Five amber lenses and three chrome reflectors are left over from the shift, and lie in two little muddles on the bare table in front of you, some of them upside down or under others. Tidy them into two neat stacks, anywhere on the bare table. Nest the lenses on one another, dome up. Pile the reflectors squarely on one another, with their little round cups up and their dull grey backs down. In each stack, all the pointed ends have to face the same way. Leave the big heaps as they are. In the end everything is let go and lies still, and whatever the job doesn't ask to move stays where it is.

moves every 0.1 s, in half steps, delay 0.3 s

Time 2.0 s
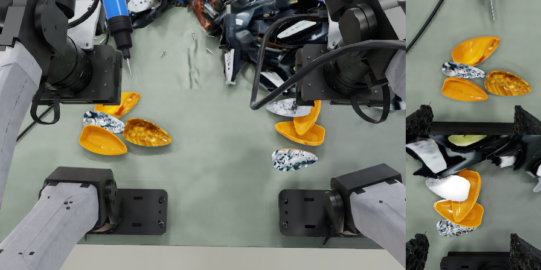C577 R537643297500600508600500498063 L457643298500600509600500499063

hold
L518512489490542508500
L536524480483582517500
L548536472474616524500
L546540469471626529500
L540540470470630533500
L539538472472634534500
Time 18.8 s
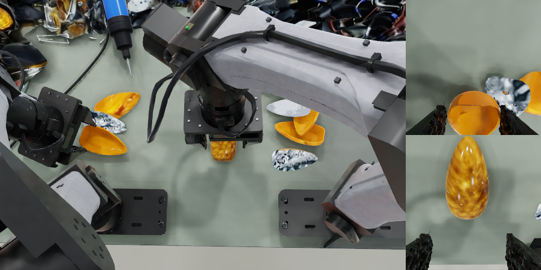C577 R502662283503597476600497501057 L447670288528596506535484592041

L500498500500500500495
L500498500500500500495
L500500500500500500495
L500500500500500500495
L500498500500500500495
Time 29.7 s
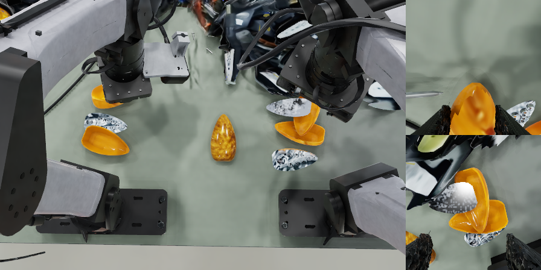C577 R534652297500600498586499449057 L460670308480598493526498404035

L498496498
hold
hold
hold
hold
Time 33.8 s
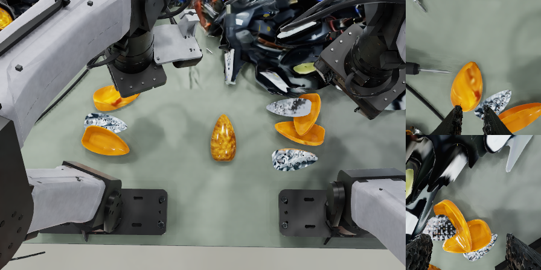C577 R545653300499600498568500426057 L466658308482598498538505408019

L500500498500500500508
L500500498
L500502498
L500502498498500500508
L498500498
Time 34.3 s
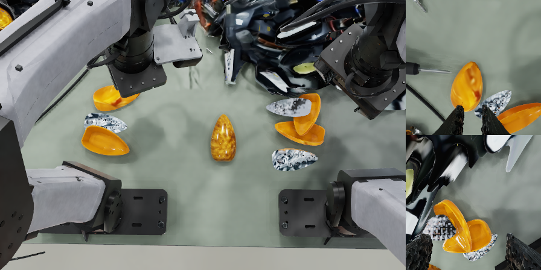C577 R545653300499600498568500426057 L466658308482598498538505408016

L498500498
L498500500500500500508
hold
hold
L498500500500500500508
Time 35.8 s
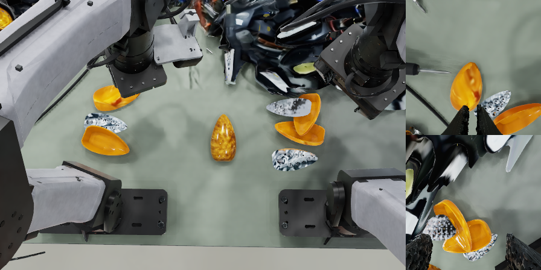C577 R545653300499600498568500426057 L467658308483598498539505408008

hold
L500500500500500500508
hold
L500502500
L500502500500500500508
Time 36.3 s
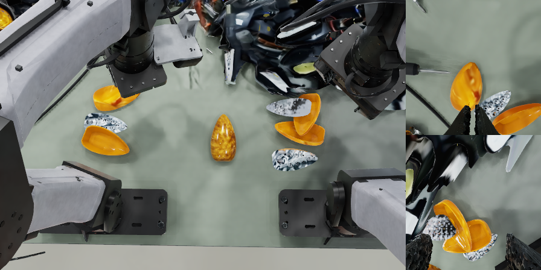C577 R545653300499600498568500426057 L467658308483598498539505408006

L500500500
hold
L500500500500500500508
hold
hold
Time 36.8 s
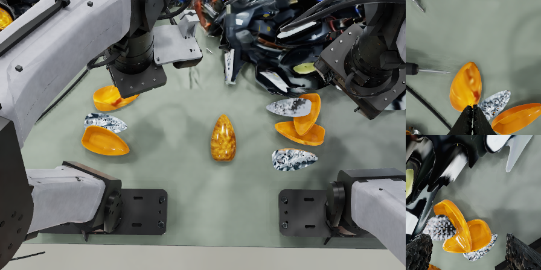C577 R545653300499600498568500426057 L466658308483598498539505408004

L500500500500500500508
hold
hold
L500500500500500500508
hold
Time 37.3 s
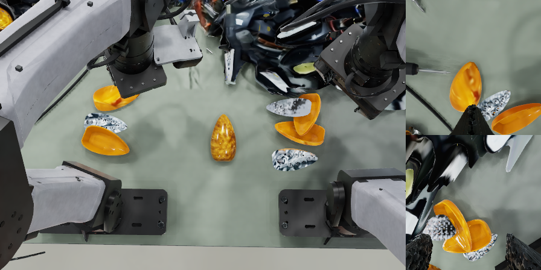C577 R545653300499600498568500426057 L466658308483598498539505408001

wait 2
L460500497499516482540
L418500492500532464540
L422516493502534466539
L464534498504540474519
L507536505503540484510
L510522510502526490500
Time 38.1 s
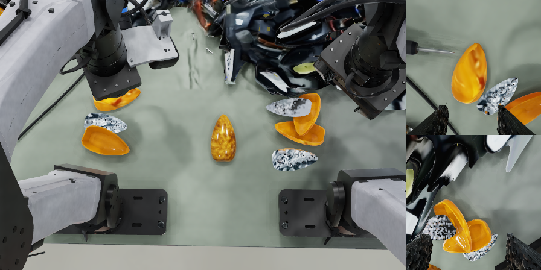C577 R545653300499600498568500426057 L457659306491600498540502408044

L506508513503514494500
L505506509501508496500
L503506505
L502506502
L502506500
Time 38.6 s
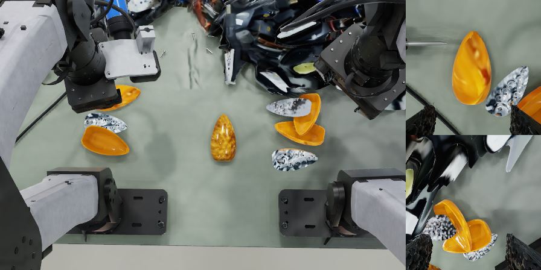C577 R545653300499600498568500426057 L455662306499600501525501403057

L502504500
hold
hold
hold
hold
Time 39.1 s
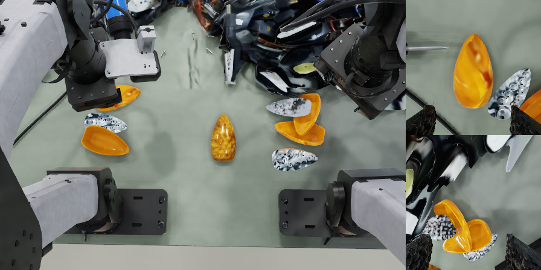C577 R545653300499600498568500426057 L455663306500600500523500403057

L504516503500498500496
L507532505
L507542505
L507542505
L507524507
L505512507
L503504505
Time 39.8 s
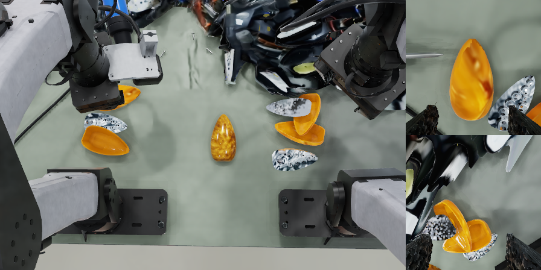C577 R545653300499600498568500426057 L455668306500600498523498403054

L504502501
L504512499
L503520496
L503524496
L502522498
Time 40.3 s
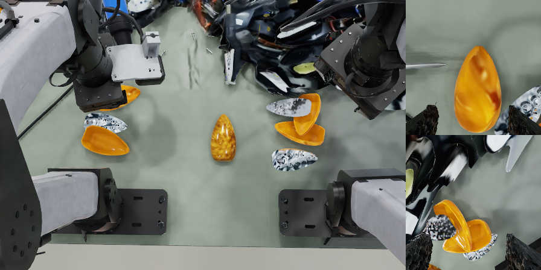C577 R545653300499600498568500426057 L455670308500600500522500403054

L502516502
L502512502
L502508502502498502495
L500506500500498502495
L500504498500498502495
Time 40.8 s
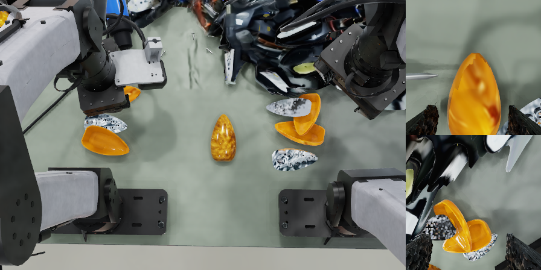C577 R545653300499600498568500426057 L456673307501600500523500403054

L498504498498496502495
L498502498500496502495
L498502498500496502495
L498500498500498502495
L498500498500498502495
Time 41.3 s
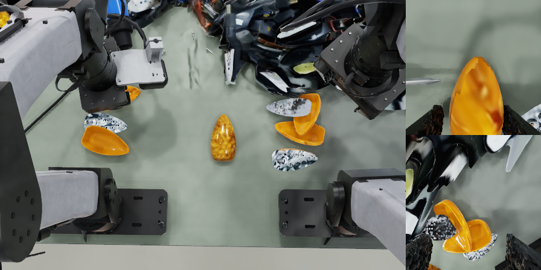C577 R545653300499600498568500426057 L456674307501600500523500403046

L498500498500500502495
L498500500500500502495
L498500500500500502495
L498494500500500502508
L498486500
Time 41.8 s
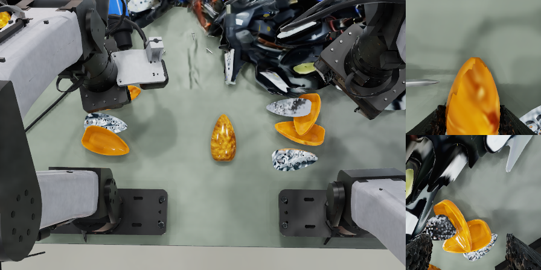C577 R545653300499600498568500426057 L456674307501600500524500403041

L498476500
L498468500
L498462500
L497458506
L499464508
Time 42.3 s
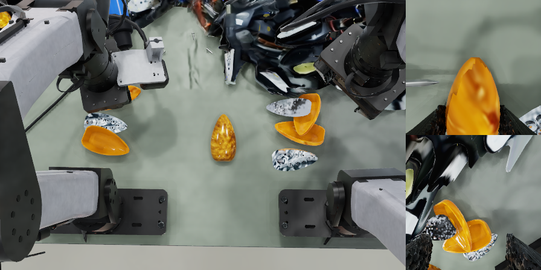C577 R545653300499600498568500426057 L456674307500600500524500403041

L497472506
L497476506
L499478508
L499478508
L498478510
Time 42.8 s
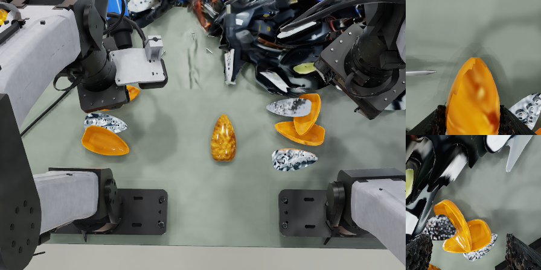C577 R545653300499600498568500426057 L456671306500600499524499403041

L499480508
L499488504
L498496500
hold
hold
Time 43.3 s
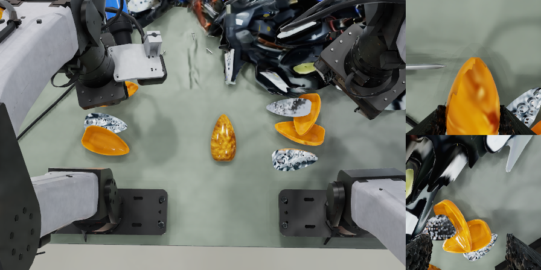C577 R545653300499600498568500426057 L456669307500600500524500403041

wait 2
L500492502
L500484502
L509462497500494498500
L518442491500486498500
L562448470498448498500
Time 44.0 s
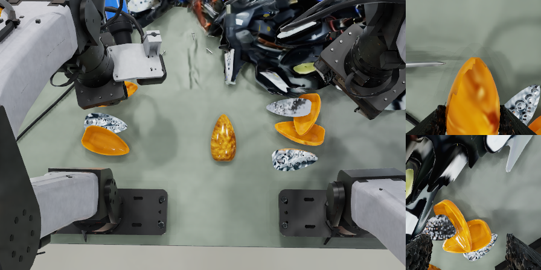C577 R545653300499600498568500426057 L456668307500600500524500403041

L605466447494410497500
L630488427490378496500
L631496425490354498500
L638498428492336499500
L654498429494324499500
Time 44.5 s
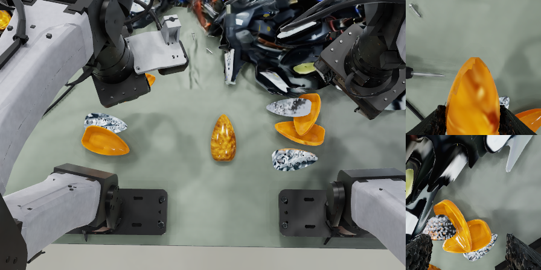C577 R545653300499600498568500426057 L468659305500600503540503409041

L651508435496328499500
L645522436494334501500
L614544451494364501500
L585560468498392498500
L557550489501424494500
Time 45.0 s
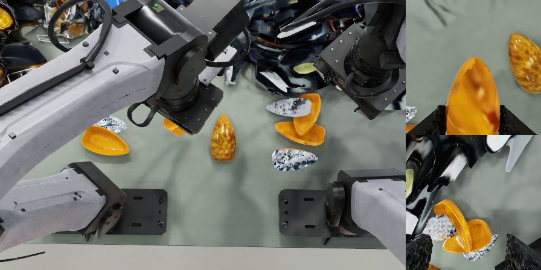C577 R545653300499600498568500426057 L489658294499600500587501450041

L530532503503452492500
L512524502501472496500
L504524499498484498500
L500524498496492499500
L499524496496494499500
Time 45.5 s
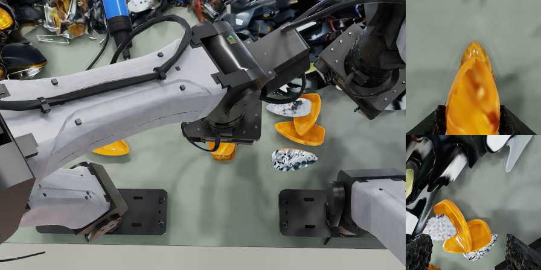C577 R545653300499600498568500426057 L501663289500600500600500496041

L499520496
L499512496
L502506500
hold
hold
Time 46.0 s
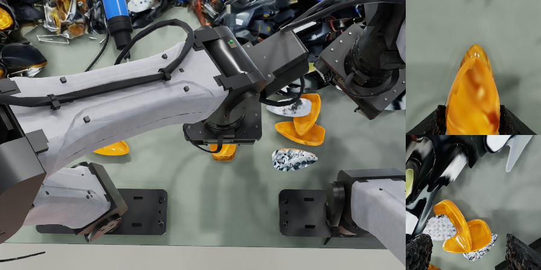C577 R545653300499600498568500426057 L501665288500600499600500501041

hold
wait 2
L497508493500500510500
L498516489501500516500
L497518491502498514500
L500512498505500509500
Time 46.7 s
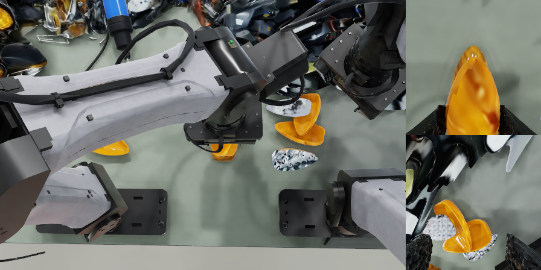C577 R545653300499600498568500426057 L502666288500600499600500501041

L501502508508498503500
L501500508508500503500
L499498506506500503500
L499498506506500503500
L499498506506502503500
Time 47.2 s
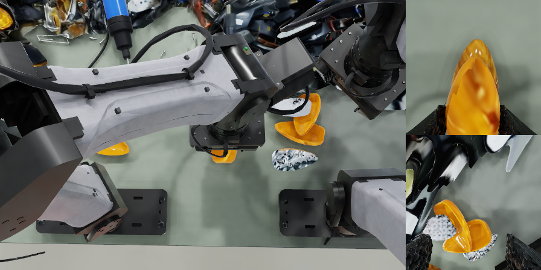C577 R545653300499600498568500426057 L501669286495600496600505502041

L499498506506502503500
L499504506506502503500
L499510504
L502514502
L500516502
L500516500
